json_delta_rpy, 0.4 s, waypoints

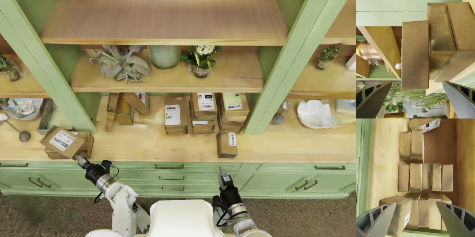R 335 -185 117, 96 25 -15, 14 4 99, 57. L 401 468 107, 62 79 0, 0 0 -100, 69. Camera -3 3 1085, 54 0 -84, -1 -100 -1

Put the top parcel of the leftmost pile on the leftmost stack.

{"right": {"position": {"x": 0.0, "y": 0.0, "z": -0.2}}, "left": {"position": {"x": 34.3, "y": 39.4, "z": 2.0}, "rotation": {"roll": 0.3, "pitch": -0.2, "yaw": 1.2}, "grip": 0.81}}
